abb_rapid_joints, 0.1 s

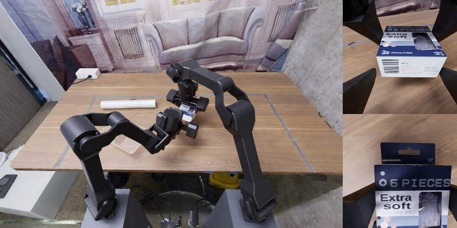R joints 30 128 116 -74 12 57, 407 -56 91, 16 -15 -98, -46 -88 6, 72. L joints -45 101 36 43 -17 -7, 352 -27 82, 83 -42 -37, -44 -90 1, 85. Camera -146 5 631, 69 3 -72, 1 -100 -2
T_ROB_R: MoveAbsJ [29.8,127.7,115.7,-74.1,11.9,56.8], vmax, fine, tool0;
T_ROB_R: g_MoveTo 72.1;
T_ROB_L: MoveAbsJ [-44.7,101.4,36.3,42.7,-16.7,-7.5], vmax, fine, tool0;
T_ROB_L: g_MoveTo 84.6;

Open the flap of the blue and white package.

T_ROB_R: MoveAbsJ [29.8,127.7,115.8,-74.1,11.9,56.8], vmax, fine, tool0;
T_ROB_R: g_MoveTo 31.5;
T_ROB_L: MoveAbsJ [-44.5,101.7,36.6,42.6,-16.6,-7.4], vmax, fine, tool0;
T_ROB_L: g_MoveTo 80.0;
